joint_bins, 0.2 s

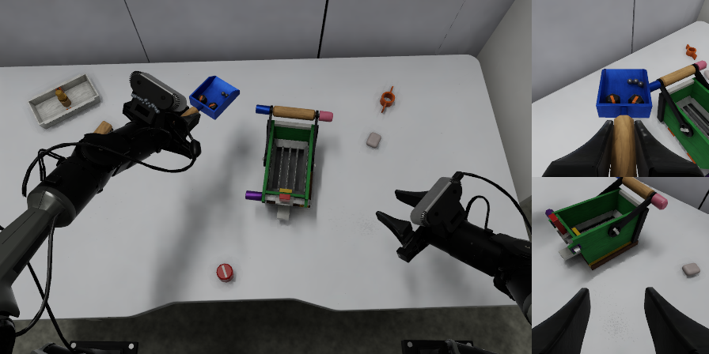R joints -17 68 -19 -97 -46 51, 256 -213 154, 60 61 -52, 73 -69 3, 46. L joints -13 88 -56 -60 16 75, 402 138 217, 67 -48 -56, -59 -81 0, 18. Camera 9 2 853, 40 0 -92, -1 -100 -1

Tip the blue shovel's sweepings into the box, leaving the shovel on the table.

128 128 128 128 127 129 119 127 129 132 91 144 176 0
